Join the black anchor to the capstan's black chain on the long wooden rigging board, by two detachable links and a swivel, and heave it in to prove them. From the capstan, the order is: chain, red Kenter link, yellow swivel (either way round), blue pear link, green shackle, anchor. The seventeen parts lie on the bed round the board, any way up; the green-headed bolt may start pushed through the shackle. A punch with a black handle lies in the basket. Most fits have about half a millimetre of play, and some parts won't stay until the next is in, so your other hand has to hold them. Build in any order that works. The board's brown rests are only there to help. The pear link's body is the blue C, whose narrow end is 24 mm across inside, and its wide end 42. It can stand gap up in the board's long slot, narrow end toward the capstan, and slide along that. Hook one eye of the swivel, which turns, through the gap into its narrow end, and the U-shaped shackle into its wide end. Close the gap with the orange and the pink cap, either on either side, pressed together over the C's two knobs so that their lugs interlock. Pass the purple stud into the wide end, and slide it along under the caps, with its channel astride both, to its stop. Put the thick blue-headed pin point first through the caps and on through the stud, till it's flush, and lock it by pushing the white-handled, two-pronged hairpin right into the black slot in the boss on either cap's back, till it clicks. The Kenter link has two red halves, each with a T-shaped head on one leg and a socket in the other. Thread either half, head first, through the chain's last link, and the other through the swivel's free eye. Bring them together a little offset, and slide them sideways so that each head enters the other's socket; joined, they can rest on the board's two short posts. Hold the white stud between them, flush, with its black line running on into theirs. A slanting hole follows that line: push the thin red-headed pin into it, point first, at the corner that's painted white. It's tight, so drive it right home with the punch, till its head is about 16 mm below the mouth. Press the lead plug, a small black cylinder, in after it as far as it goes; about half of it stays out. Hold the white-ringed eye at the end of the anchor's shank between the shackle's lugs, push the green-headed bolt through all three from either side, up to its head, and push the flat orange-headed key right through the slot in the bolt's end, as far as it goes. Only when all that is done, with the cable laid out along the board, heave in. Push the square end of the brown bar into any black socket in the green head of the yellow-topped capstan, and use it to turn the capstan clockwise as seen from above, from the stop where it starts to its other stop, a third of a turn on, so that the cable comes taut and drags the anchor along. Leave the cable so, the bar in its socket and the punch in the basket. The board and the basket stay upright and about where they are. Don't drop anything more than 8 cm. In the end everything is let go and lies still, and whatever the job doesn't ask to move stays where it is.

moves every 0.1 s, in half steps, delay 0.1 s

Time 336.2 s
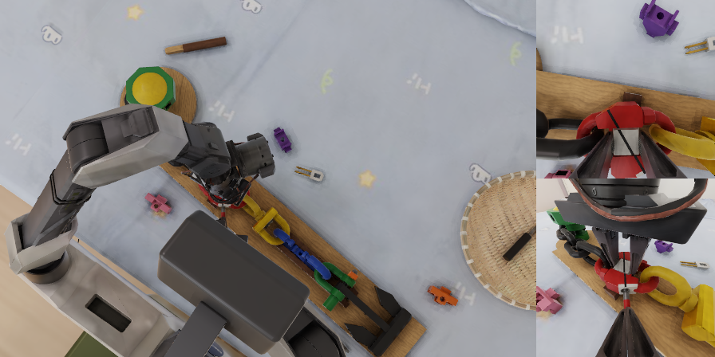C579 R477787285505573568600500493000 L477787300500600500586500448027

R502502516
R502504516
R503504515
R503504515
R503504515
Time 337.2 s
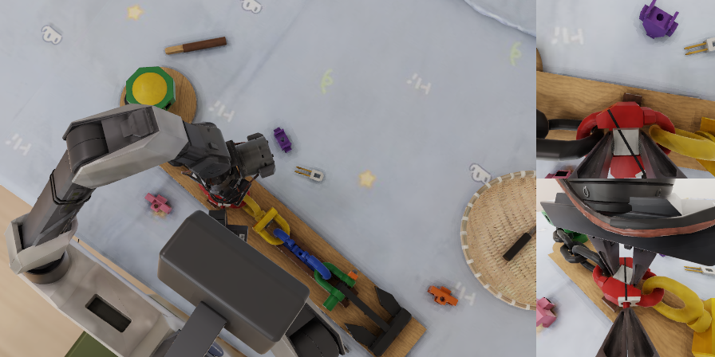C579 R477787289505573568600499493000 L477787301500600500586500448027

R503502508
R503502508
R502502506
R502502506
R504502505
R502500503
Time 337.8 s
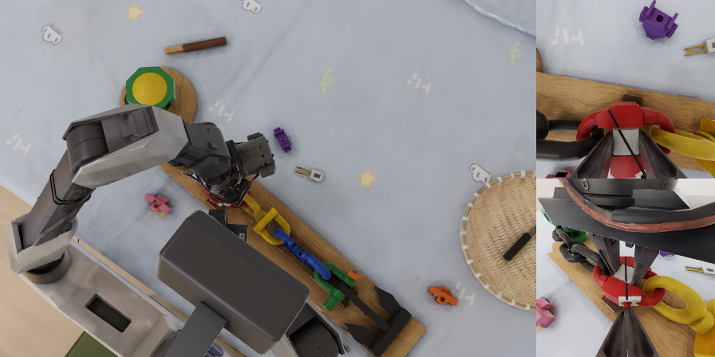C579 R477788290505574568600499494000 L478787301500600500586500449027

R502498503
R502498503
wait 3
R499498498 L499502498
R501500494 L499504498
R498500494
R498500494
R498502494
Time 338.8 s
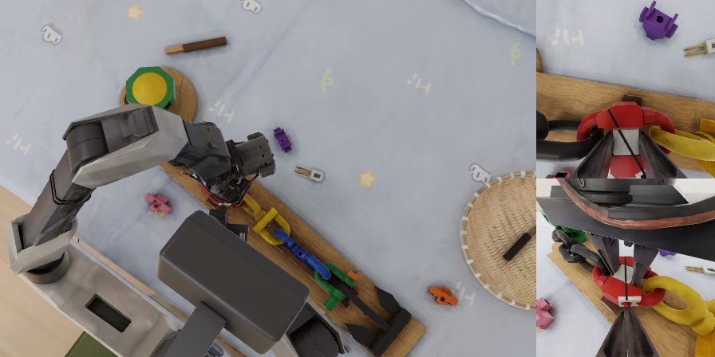C579 R477788290505573568600500493000 L478787301500600500586500449027

R498502494
R498502494
R498502494
R498500494
R499500496
R498500497
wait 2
R500498503 L499500498
R500496507 L498500494498502501490
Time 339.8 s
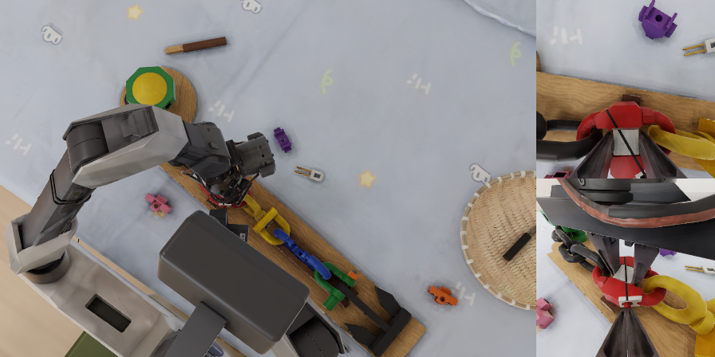C579 R477788289505573568600500493000 L478787300501600499586499448027

R501494512 L500500493
R499492516504502502500 L498500494
R501490519505504504500 L499500491497502502490
R501488522505504504500 L497500490
R503484525508504504500 L498502487494502502490
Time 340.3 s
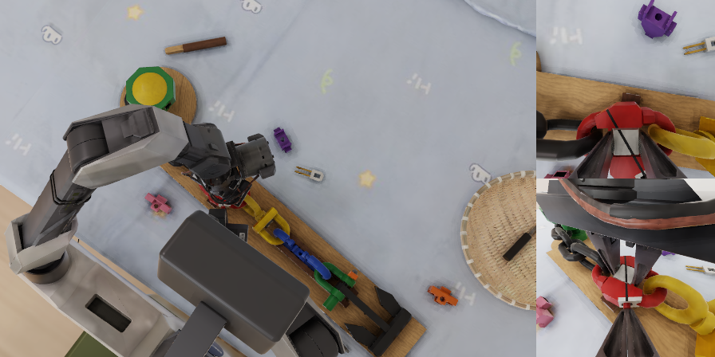C579 R477788290505574567600499494000 L478787300500600500585500448027

R504480526509504506500 L497502485494502502490
R506480525509506506500 L497502485494502502490
R506480525508506504500 L497502485494502502490
R503486515507504502500 L500500493496502501490
R502490506504502502500 L504498499499500498490
R500494500 L504498502
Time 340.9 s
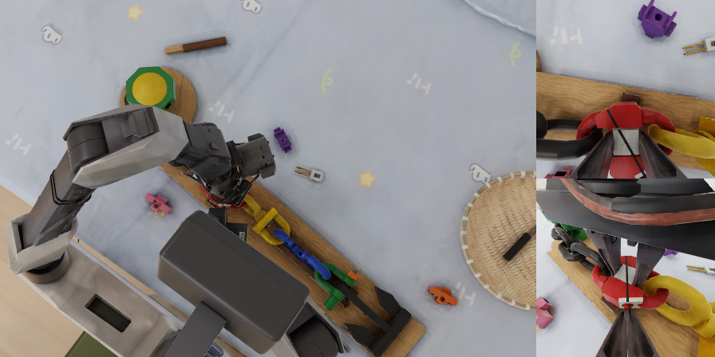C579 R477788290505574567600499494000 L478787300500600500586500448027

R499496496500500500500 L505498506502498499490
R499496488 L503498508
R498496484 L504498505
R497496482 L502498503
R497500482 L502498503
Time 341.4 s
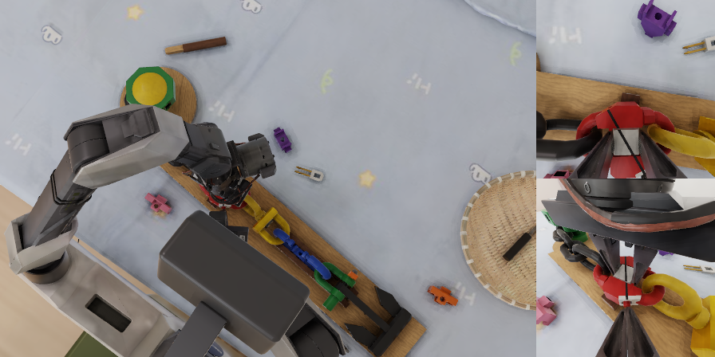C579 R477787288505573568600500493000 L478787300500600499586500448027

R497502482 L502498503
R497502482 L504498505
R498502484 L502498503
R499502491 L502498503
R499502496
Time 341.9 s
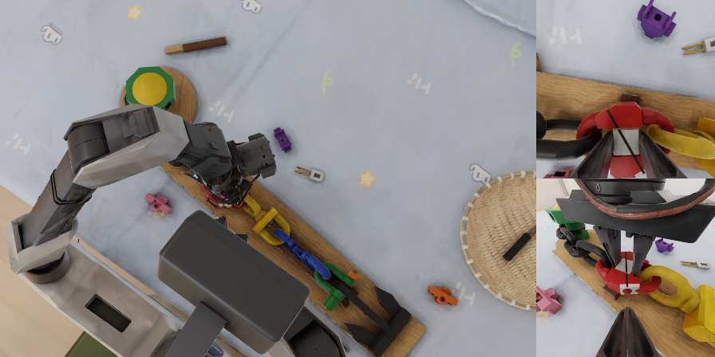C579 R477787285505573568600500493000 L478787300500600499586499448027

hold
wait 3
R506486491500500500540
R514472485497502500540
R533450484497506500528
R548436485498508501509
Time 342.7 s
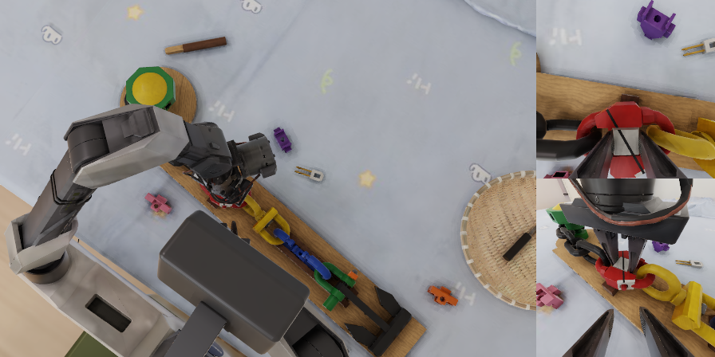C579 R480783282506575566600499492039 L478787300500600500586499448027

R574428486494512502500
R594424486492514503500
R617426491492518503500
R626430490492520503500
R632440490494522505500
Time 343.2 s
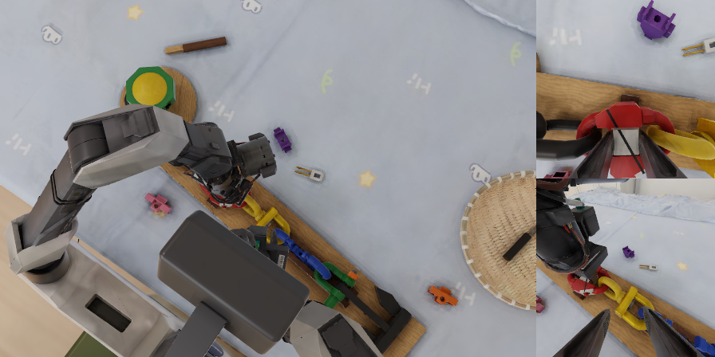C579 R502769277514580558598497480040 L478787300500600500586499448027

R632446490494520505500
R636454490494522505500
R636456490495522504500
R638464489495522504500
R638468489496522505500
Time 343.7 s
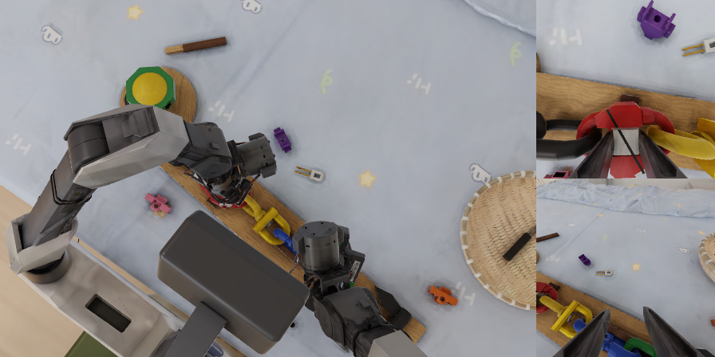C579 R535760273520585548593498464040 L478787300500600500586499448027

R641478486498524504500
R641482486497524502500
R639494483495522504500
R638500486497524502500
R639510483497524502500
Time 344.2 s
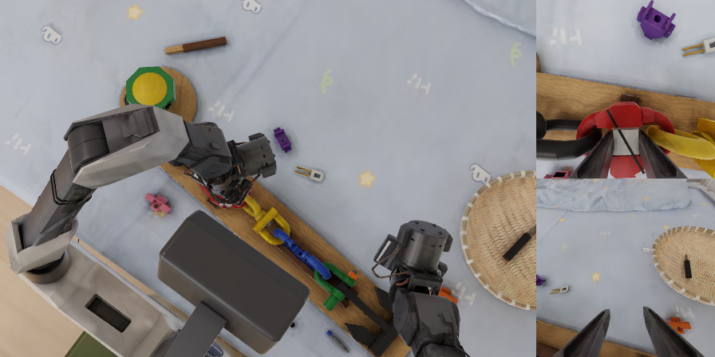C579 R569758269525588540585500447040 L478787300500600500586499448027

R637516484497522502500
R637530481495524504500
R634538484495524504500
R625550485495522504500
R616560489496520505500
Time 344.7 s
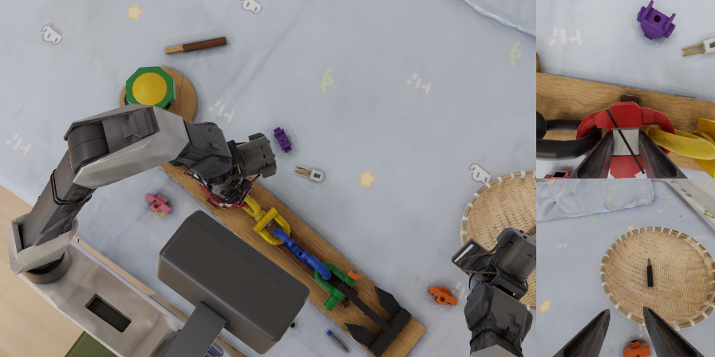C579 R601763265530589534573501432040 L478787300500600500586499448027

R593566499496518505500
R575568505497514502500
R547562510500508503500
R534554510500506503500
R518532504
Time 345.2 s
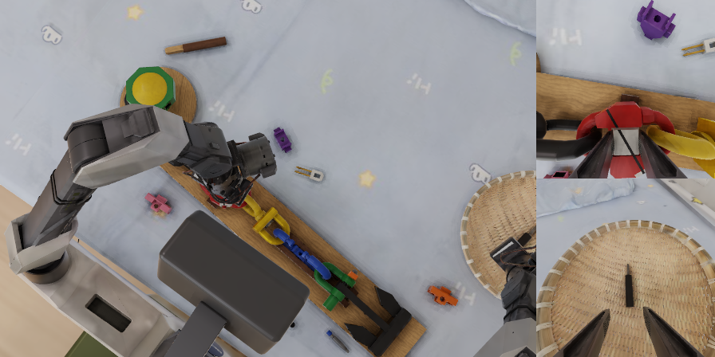C579 R617776266531590530566502425040 L478787300500600500586499448027

R510514500
R506504498
R506498501
R506498501
R504498499
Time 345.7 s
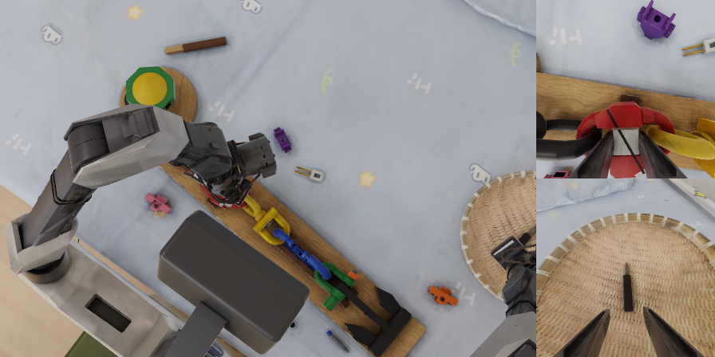C579 R618778266531590529566502425040 L478787300500600500586499448027

hold
hold
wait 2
R502516503
R505532504502498499500
R506548505
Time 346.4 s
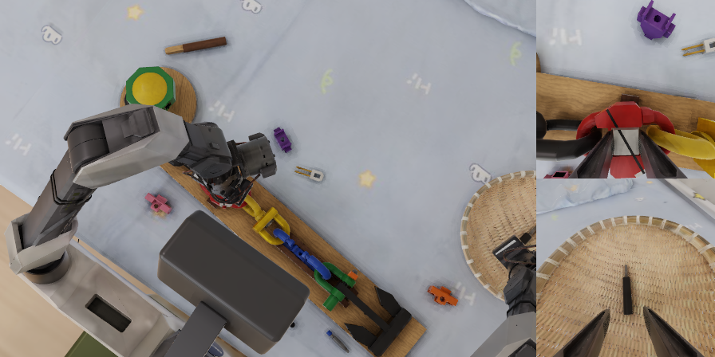C579 R619779267532589532566503425040 L478787300500600500586499448027

R506556501497496500500
R508556504499496498500
R508556504500496500500
R509550506
R510546507
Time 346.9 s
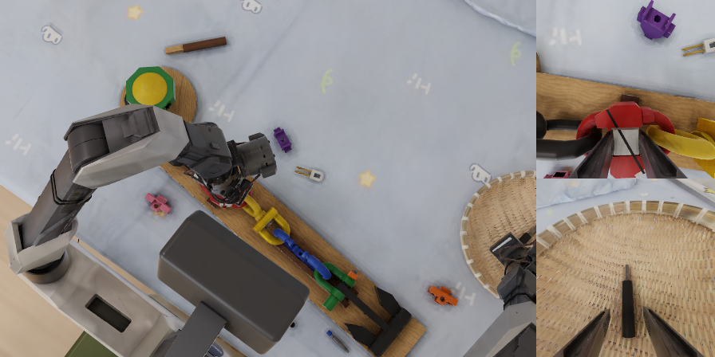C579 R622790269532589533568503427040 L478787300500600500586499448027

R508528507
R501514502
R500504500500500500460
R497504500500500500460
R497504500500500500476
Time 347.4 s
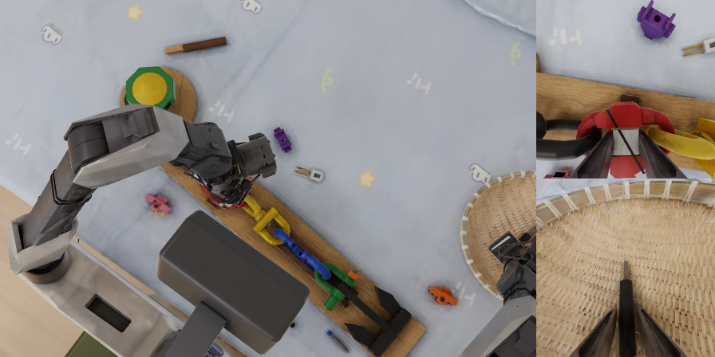C579 R623793270532589533568503427016 L478787300500600500586499448027

R497504500500500500485
R497504500500500500485
R497504500500500500485
R498490497
R498478497
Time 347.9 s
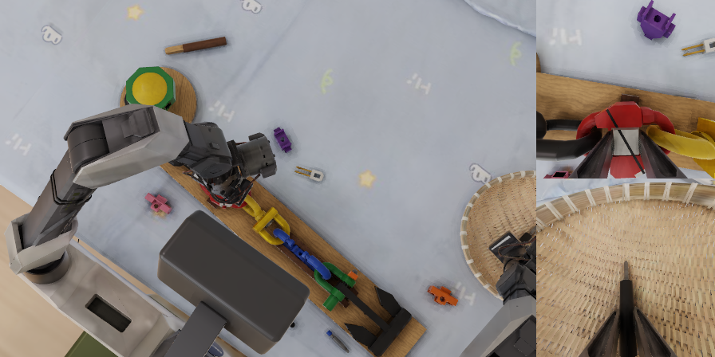C579 R623793270533588533568503427016 L478787300500600500586499448027

R499464498
R504448505
R506446508
R509450509
R506468505
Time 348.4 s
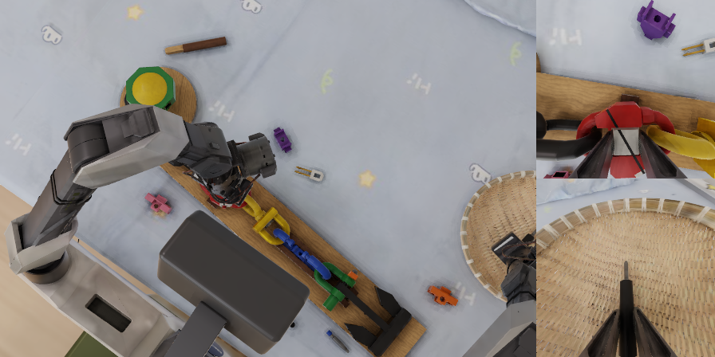C579 R622786269531590532568503426016 L478787300500600500586499448027

R506480505
R505488504
R505490504
R505490504
R505490504
R504494502
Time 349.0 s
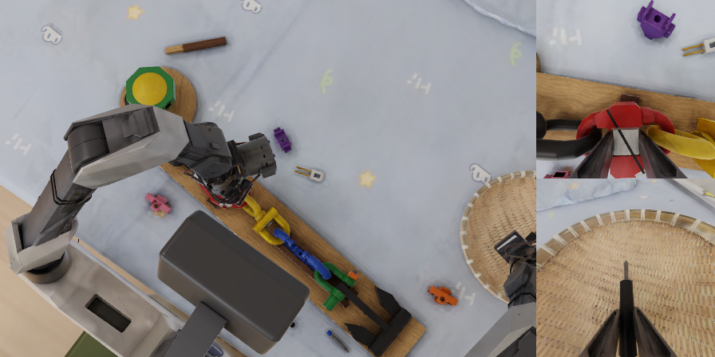C579 R622784270532589533568503426016 L478787300500600500586499448027

hold
hold
hold
R488488494498498501490
R475478489497496502490
R458460486496494501490
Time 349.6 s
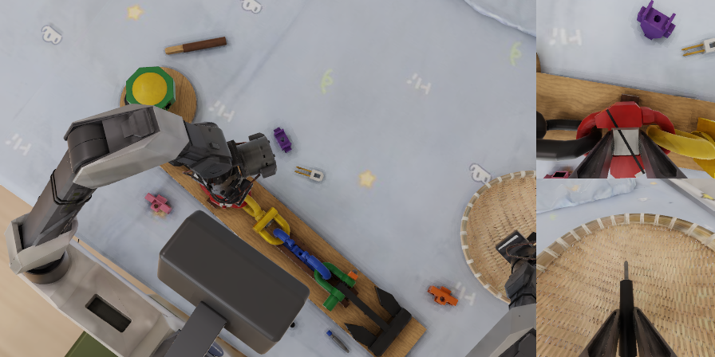C579 R621782269532589532568502427016 L478787300500600500586499448027

R443450487496494501490
R420444492495490504490
R402442492495488504490
R385446495494486502490
R375450495493484500490
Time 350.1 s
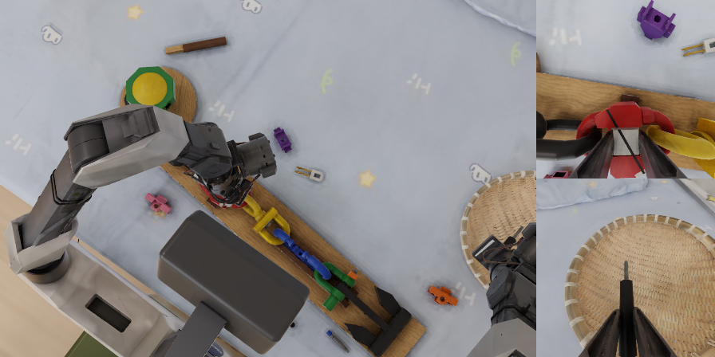C579 R598770266526592529575500433016 L478787300500600500586499448027

R369458497493482500490
R369464497493480500490
R368472495493480500490
R368476495494480499490
R366484493495478496490
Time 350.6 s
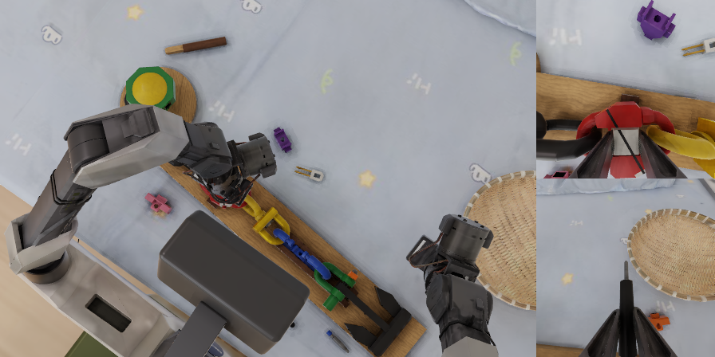C579 R569763266523593527583496444016 L478787300500600500586499448027

R368488492495478496490
R367498491494476495490
R365504492495476494490
R364510493495474494490
R364516493496474491490
